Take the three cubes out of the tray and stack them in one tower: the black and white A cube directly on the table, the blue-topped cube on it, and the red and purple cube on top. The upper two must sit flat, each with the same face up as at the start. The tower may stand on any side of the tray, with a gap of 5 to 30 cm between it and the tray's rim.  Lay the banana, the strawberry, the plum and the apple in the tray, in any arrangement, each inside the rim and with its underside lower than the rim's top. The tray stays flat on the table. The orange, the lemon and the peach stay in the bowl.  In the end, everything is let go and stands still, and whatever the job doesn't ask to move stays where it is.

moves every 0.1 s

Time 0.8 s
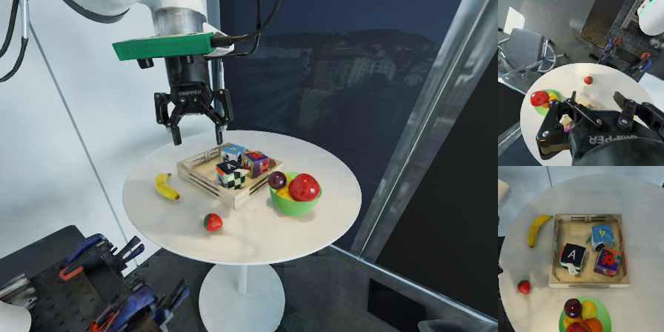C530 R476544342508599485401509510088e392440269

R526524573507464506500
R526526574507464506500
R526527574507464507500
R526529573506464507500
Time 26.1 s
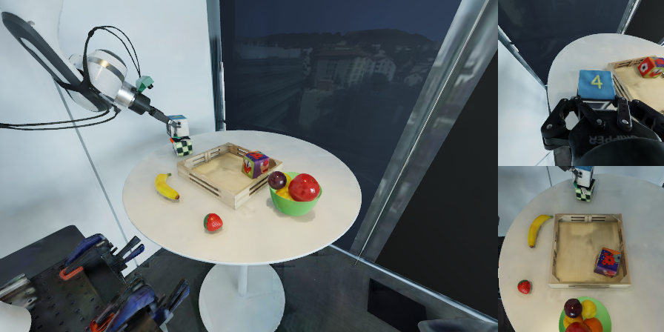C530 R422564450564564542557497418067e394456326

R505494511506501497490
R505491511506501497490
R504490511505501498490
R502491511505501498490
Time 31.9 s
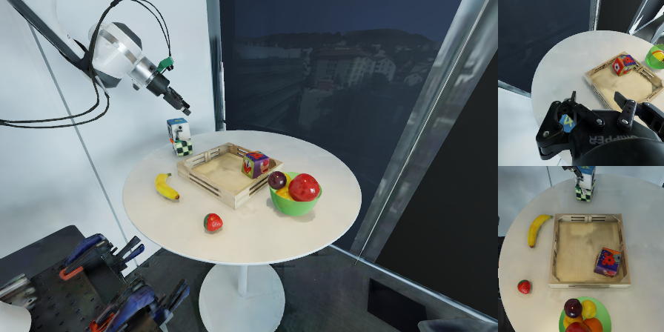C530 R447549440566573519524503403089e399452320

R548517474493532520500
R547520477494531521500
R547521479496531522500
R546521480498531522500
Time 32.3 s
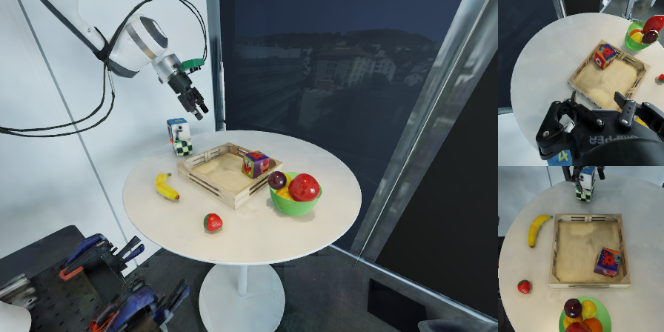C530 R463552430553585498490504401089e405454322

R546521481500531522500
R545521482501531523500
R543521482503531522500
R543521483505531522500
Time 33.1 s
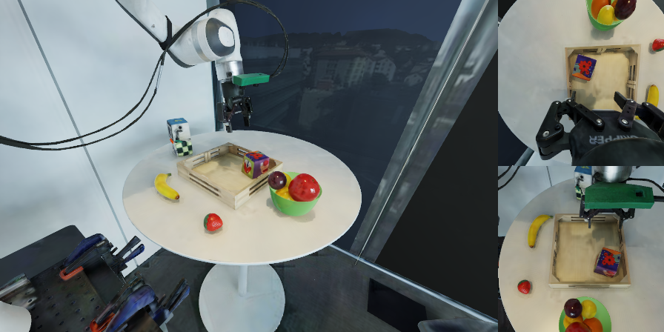C530 R496560414514599491430503428089e423461323

R541529486511526515500
R541532489510521512500
R530534496507513508500
R519535502505507506500
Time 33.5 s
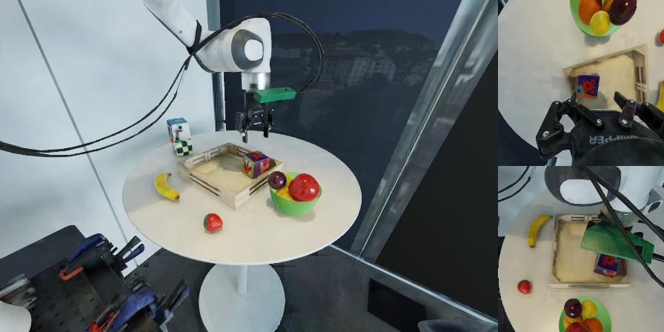C530 R510567405504600497416502445089e431464321

R505527509503502505500
R497519513502500505500
R493511514502499504500
R493507514502499504500
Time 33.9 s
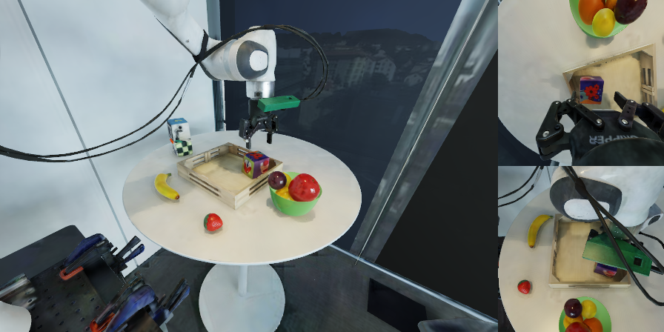C530 R512571405504600497415502447089e433467322

R492506513502499504500
R492506512502499504500
R493507510502499504500
R495506506501498503500
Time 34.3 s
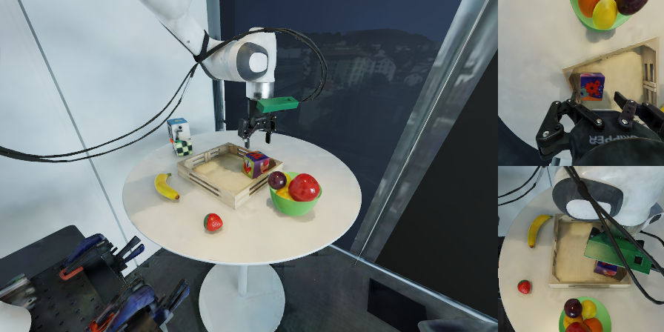C530 R511572408502600500415501448089e433467323

R497503503
hold
R499498499
R499498498
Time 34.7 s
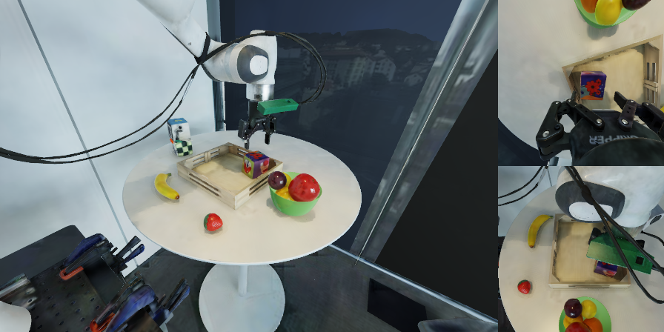C530 R511573409500600500416500446089e434468324

R499498498
R499499498
R499499498
R499499498
R499499498
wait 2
R501510499
R502521500501501499500
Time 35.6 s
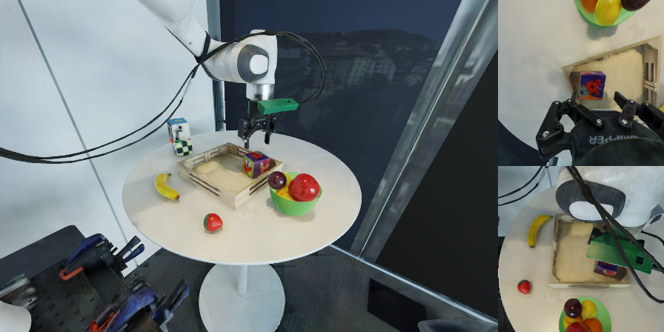C530 R510573409500600500416500446089e434469324

R503533501
R505543502
R505543503502502498500
R505539503502502498500
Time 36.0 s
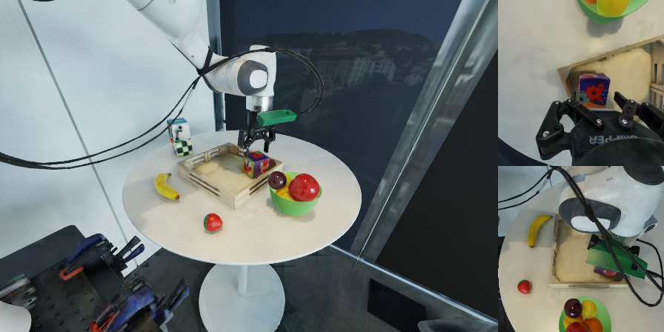C530 R510583408499600499416499446089e436472326

R505531503502502498500
R505524503502502498500
R503514501501501499460
R501506499500502499460
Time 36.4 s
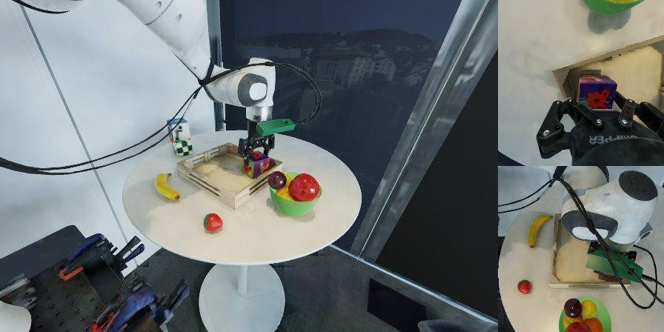C530 R510589408499600499416499446081e437475327

R501502499501502499460
R501501499501501499460
R498490499500502500460
R494479498499502500460
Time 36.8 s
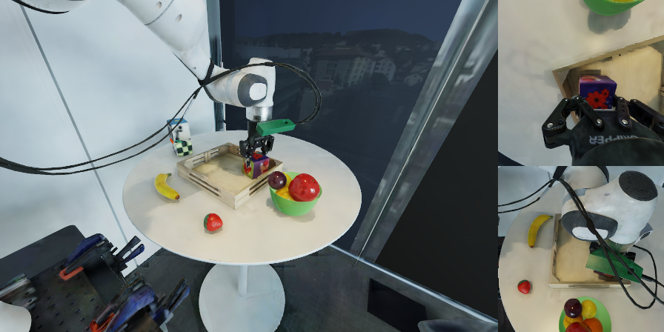C530 R510589408499600499416499446063e437474327

R482462504499502500460
R471446510499502500460
R455438521
R443436528500502499490
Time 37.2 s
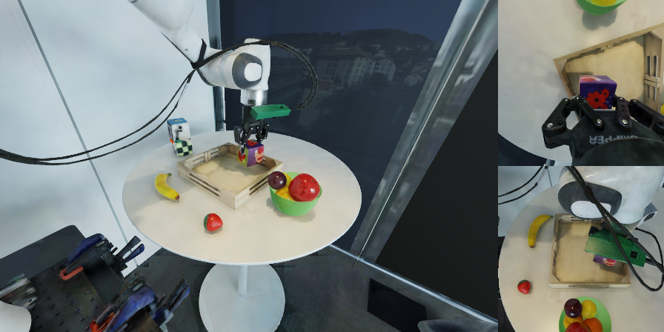C530 R503575413498600499416498445063e432469325

R434442533500502498490
R430449534500502497490
R427458532500502497490
R427464530499502497490
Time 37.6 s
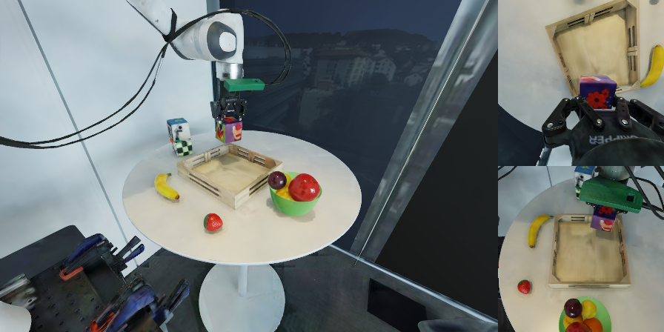C530 R481559426497600501417498445063e423463325

R428468528498502497490
R429469528498502497490
R431470530498502496490
R432470534498503496490
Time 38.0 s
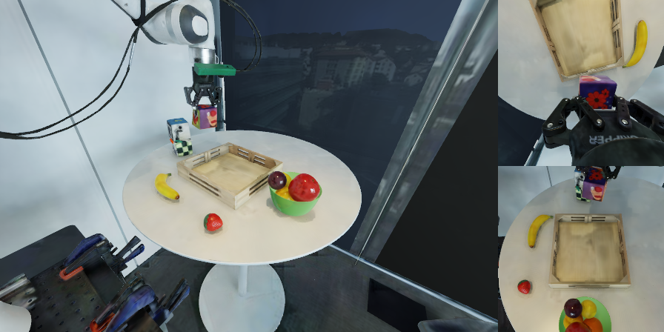C530 R456549437496600501417497444063e415460326

R433473536498503495490
R433476539499503495490
R439486538499503495490
R445495538499503496490
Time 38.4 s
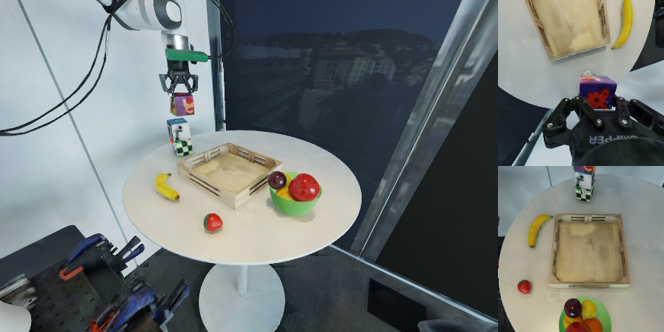C530 R432541447497600500418498443063e409461329

R464511531499503496490
R480522525499503496490
R497521517499504496490
R506515512500504496490
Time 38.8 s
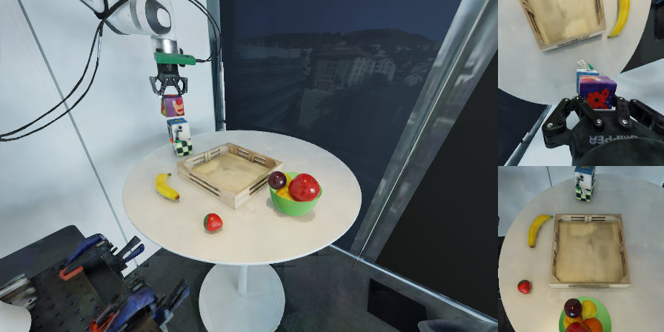C530 R423545452497600499418497443063e406464334

R509507510501503496490
R509502508501503496490
R509500507501503496490
R508501507501503496490
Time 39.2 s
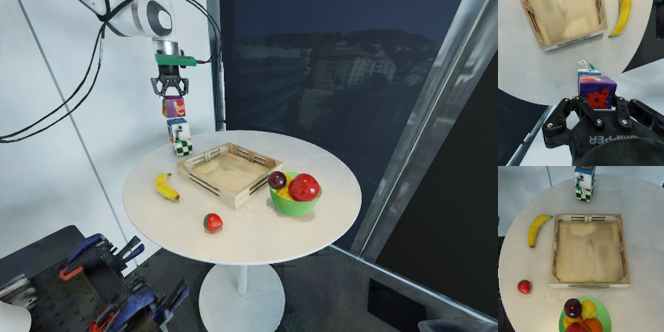C530 R423545452497600499417497444063e407465335

R506502506501502497490
R503503505
R501503504
R500501503
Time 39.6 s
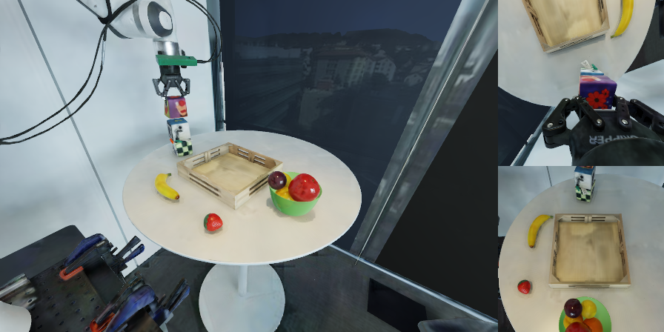C530 R425546454500600499416500446063e407466335

hold
hold
hold
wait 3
R501507499500503500490
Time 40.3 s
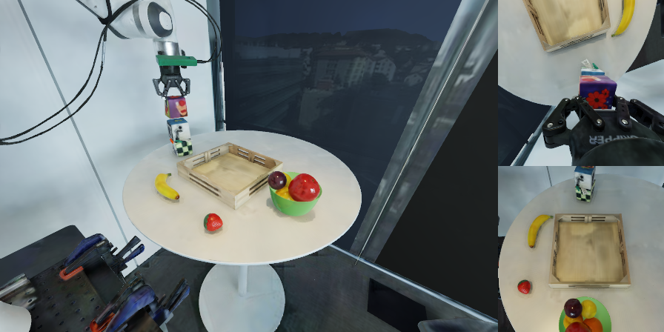C530 R425546454500600500416500446063e407467336

R503514500501506500490
R503520501501505500490
R503523500501503500490
R502517496499502500526
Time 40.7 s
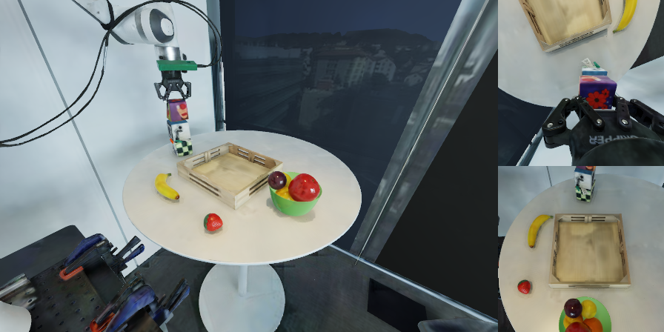C530 R425550456500600501414501449063e407467336

R501509492498501500526
R501502492498501500526
R501500492499501500519
R500490489498501500510
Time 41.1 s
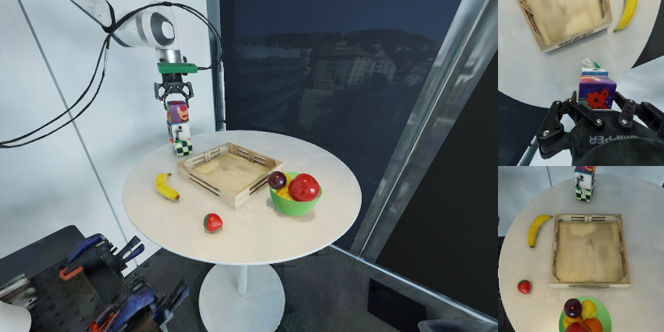C530 R425552456500600501414500449088e407468336

R500480485497501500500
R501465474497500500500
R501452463496500500500
R503455441497500500476
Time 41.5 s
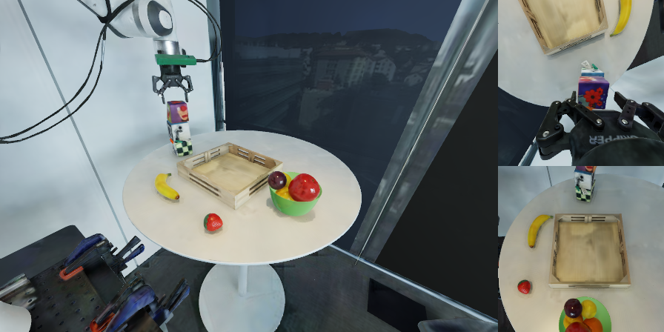C530 R426543453501600500413501450087e407464333

R503465422498500500476
R503485406498499501479
R501500398499498502488
R499515394500498502500
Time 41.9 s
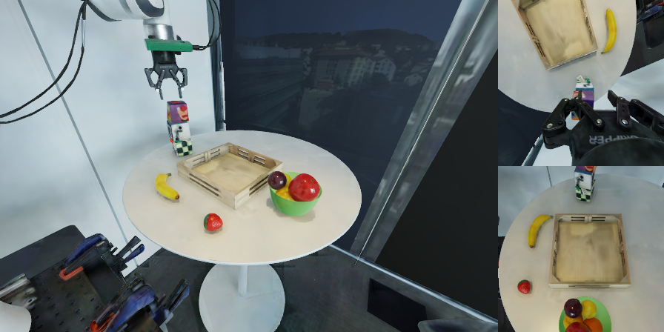C530 R429536436503600499413502451064e405453320

R498524393501498503500
R498532394501498503500
R498536397501498503500
R499544404502498503500
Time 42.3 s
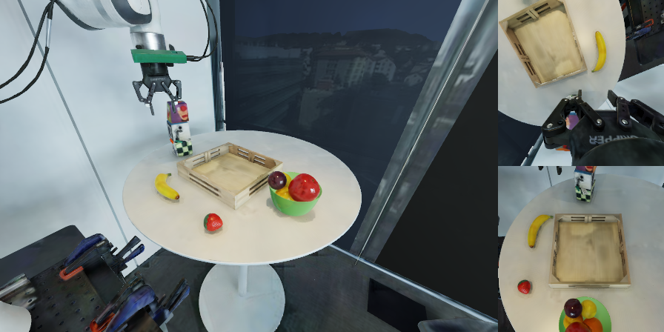C530 R430546408503600497414501450064e399443299

R498550411502498503500
R498560423503498503500
R498566434503498503500
R498566451503499503500
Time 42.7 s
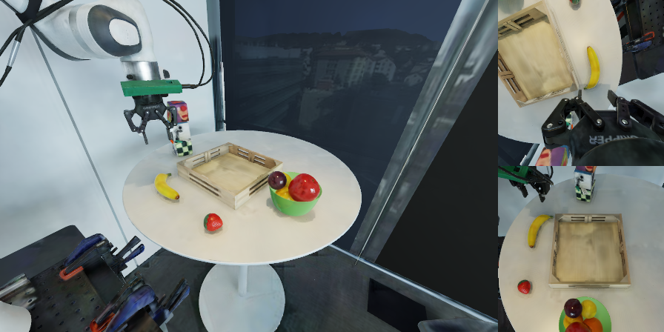C530 R430563388503600498414501448064e396440290

R498563464502499503500
R498551478502500503500
R499542488
R501526494
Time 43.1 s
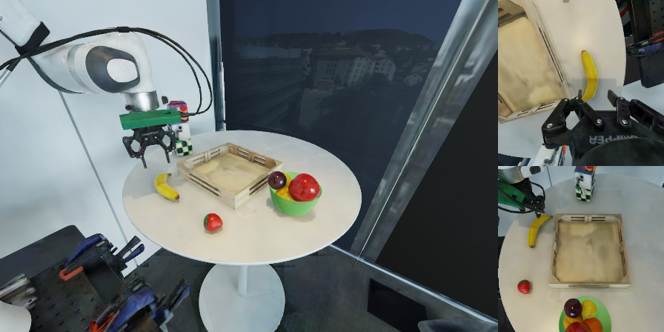C530 R429579382502600499415501448064e398441293

R502514496
R503505496
R503501496
R503500496
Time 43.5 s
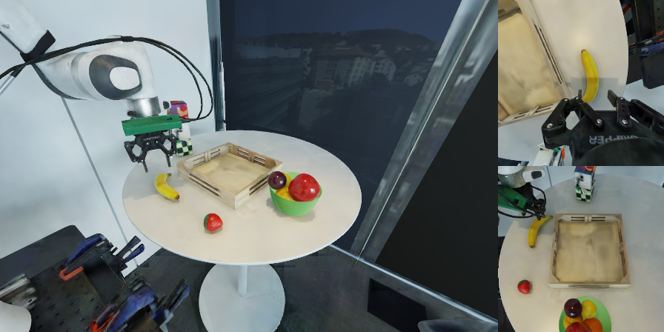C530 R429581382501600499415501448064e399442295

R502500496
R501500496
R499499497
R499499498
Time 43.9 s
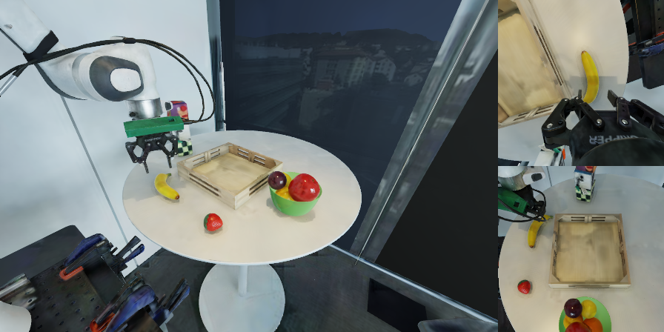C530 R430582381500600500415500448064e399442295

R499498499
R499498499
R499498500
hold
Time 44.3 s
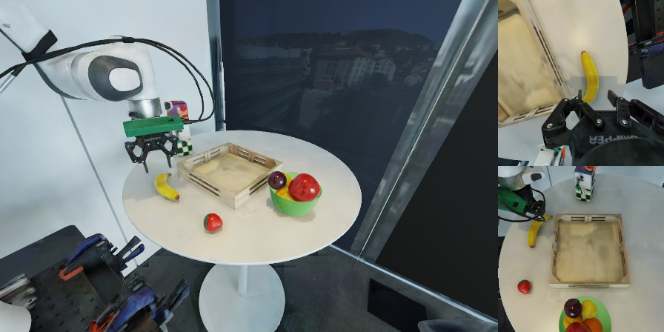C530 R430581381500600500415500448064e399442294

hold
hold
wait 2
R500512500500499499500
R501524500501498499500
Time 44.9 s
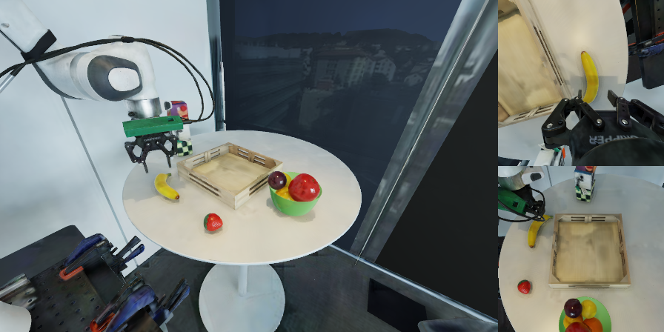C530 R430582380500600500415500448064e399442295

R502536501
R502545502500497499500
R503545503
R504541504
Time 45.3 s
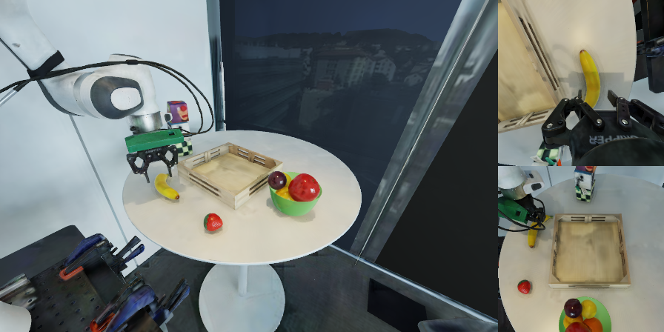C530 R429591380500600502415501447064e402444301

R504534504
R505528504
R505516503499499499460
R505506501498499499460
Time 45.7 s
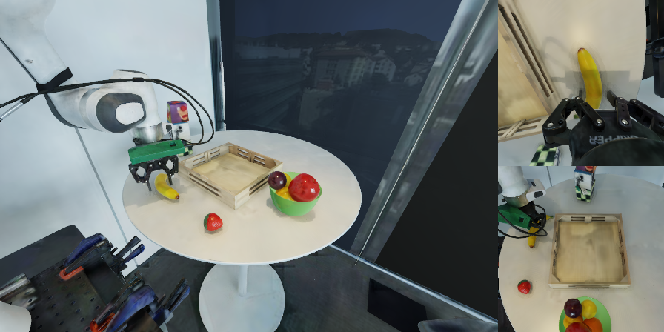C530 R429598379500600501415500447057e404446306

R505502501498499499460
R505500502498499499460
R505500502498499499460
R505501502498499499465
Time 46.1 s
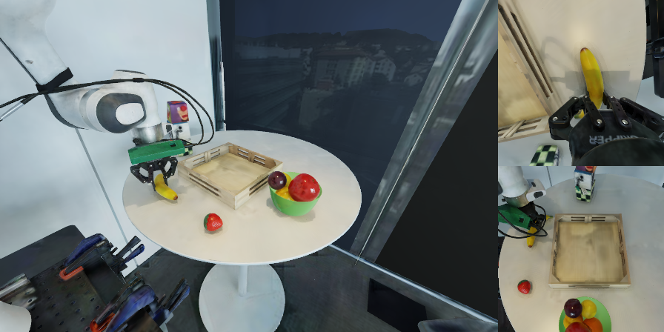C530 R429598379500600501415500447033e404446306

R505491500497499500467
R504480498496499500467
R508461500496499500467
R510444503
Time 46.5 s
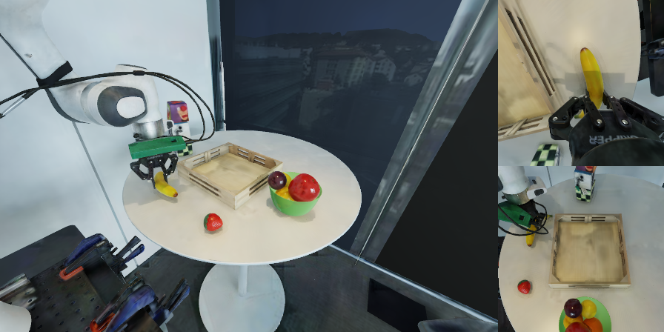C530 R429593379499600499416499446033e403445303

R525436514499502499490
R539435524500504499490
R556453534501506499490
R568473542500507500490
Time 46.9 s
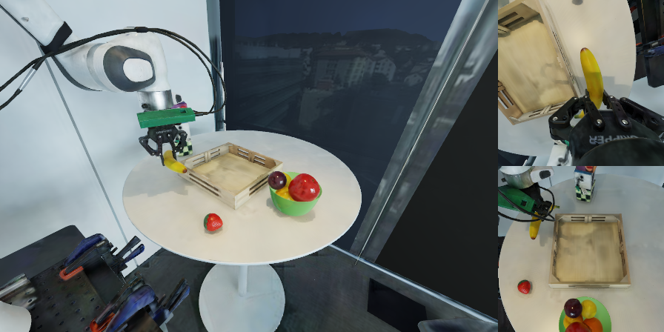C530 R438577385501600501414501449033e401442296

R574492546499507501490
R576506550498507501490
R569518548497506502490
R561525546497505502490
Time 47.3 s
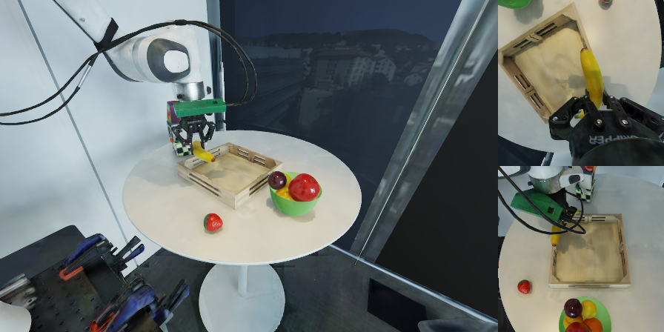C530 R461572397502600502410503457033e409446305

R544531536497503502490
R531533528497501502490
R517526518497500502490
R509517512
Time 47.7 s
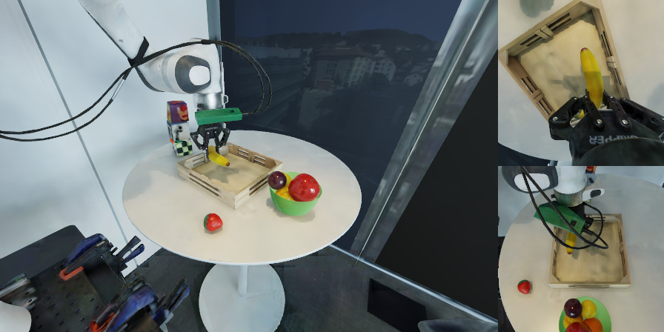C530 R470579403501600501409502458033e416453315

R504508508
R503503505
R502502504
R501503503
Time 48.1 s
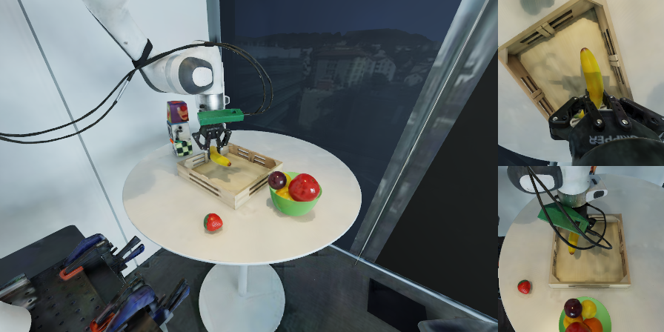C530 R471580405501600500409501458033e417454317

R501504502
R500504501
R500503501
hold
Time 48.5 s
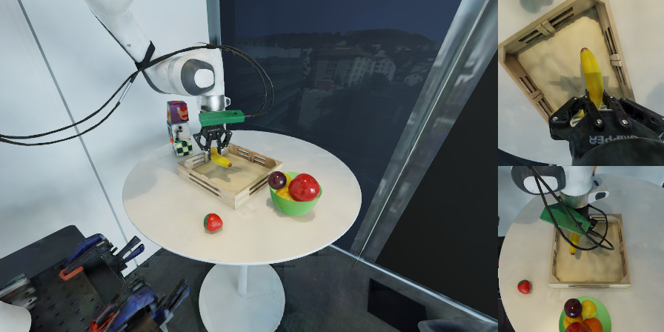C530 R471582405500600499409500458033e418455318

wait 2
R499498499
R499499499
R499499499
R499499499
R499499499
R499499499
R500510500
R501521501501500499490
R501532502
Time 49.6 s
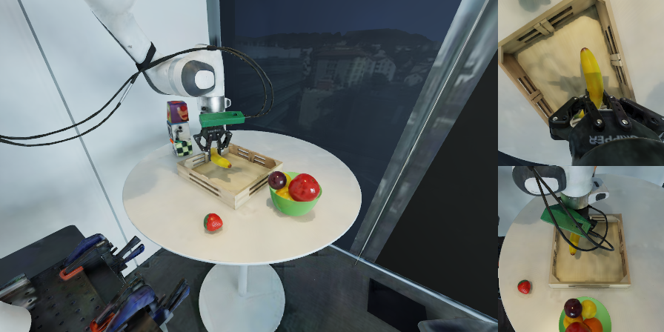C530 R471583405500600499409499458033e419456319

R502542504
R503541504502500498490
R503537504503500498490
R502529504503500498490
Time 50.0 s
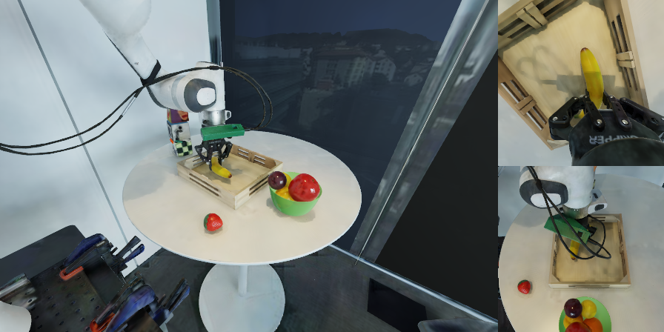C530 R471594405500600499409499458033e421460323

R502523503
R500512500501500499519
R499503498500500500519
R499501498500500500519
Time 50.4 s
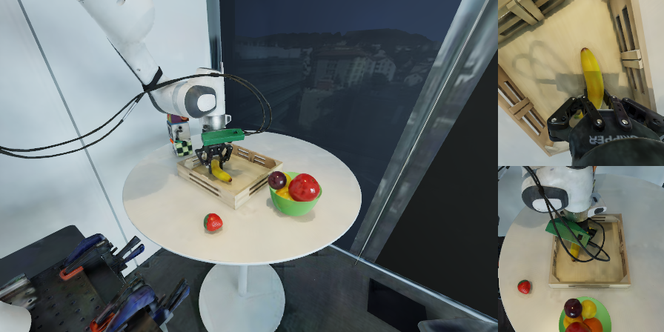C530 R471597406500600500409500458045e422461324

R499501498500500500512
R498491494
R497481490498500501500
R498465479
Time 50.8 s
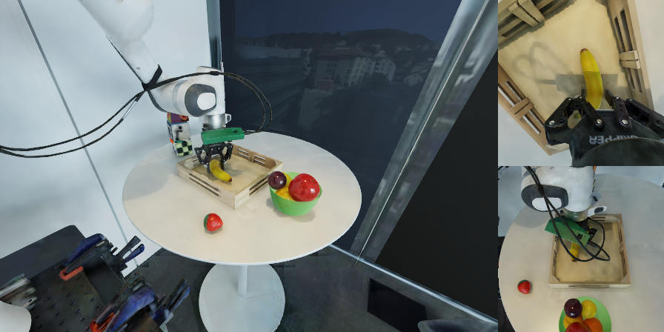C530 R471595405499600499409499458052e421460322

R500452469
R503449450500500500518
R505451433501500499518
R505461418502500499516
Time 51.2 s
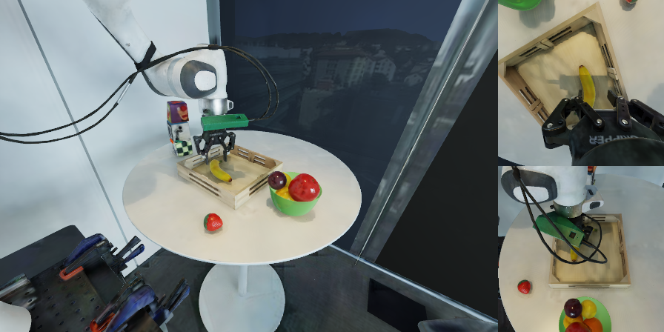C530 R474583397499600498409499458064e418453315

R504470410502500499507
R502480406
R501486406
R501492409
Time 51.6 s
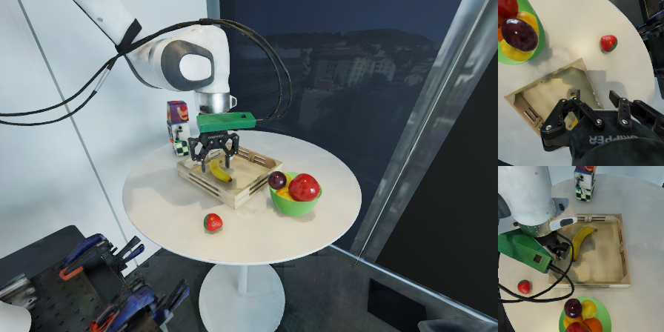C530 R478575368498600497409497458071e411444297

R502496411503500498500
R502503421503500498500
R502508429502499497500
R501515449502499497500
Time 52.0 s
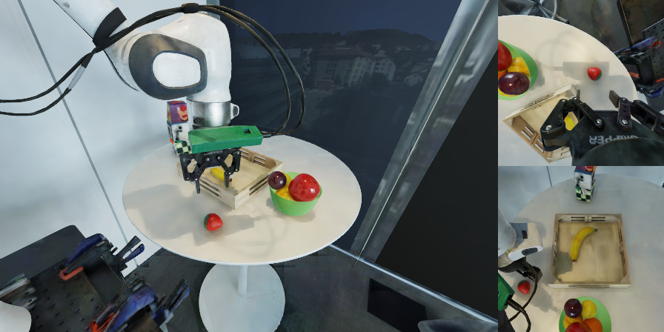C530 R479576345497600499409497459071e406441286

R500520466502499496500
R500516482501499496500
R500510492501498496500
R502505497500498496500
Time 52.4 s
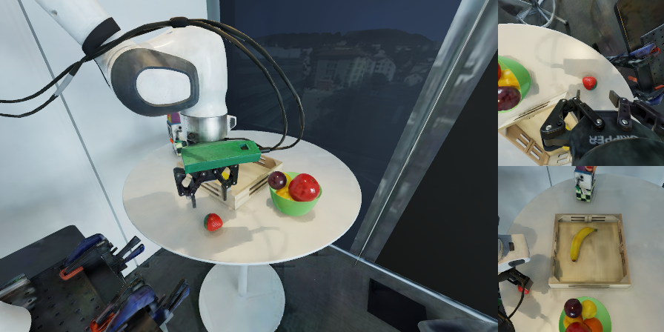C530 R478580339497600499409497459071e405441284

R504502498500499496500
R504502498500499497500
R504502498500499497500
R503502498500499497500
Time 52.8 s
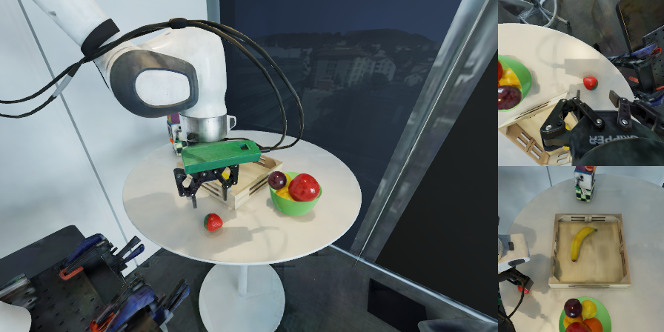C530 R478580339498600500409498459071e405441284

R502502498
R501501498
hold
hold
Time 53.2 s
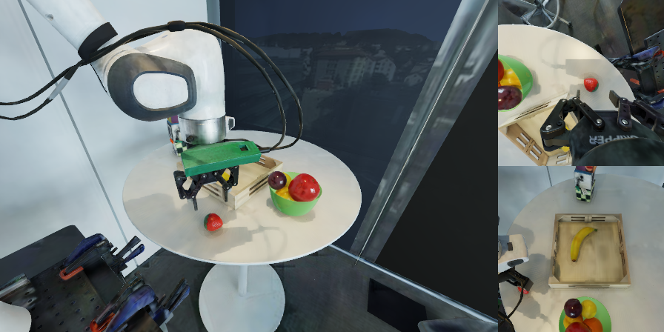C530 R479580338500600500410500457071e405441284

hold
hold
hold
hold
hold
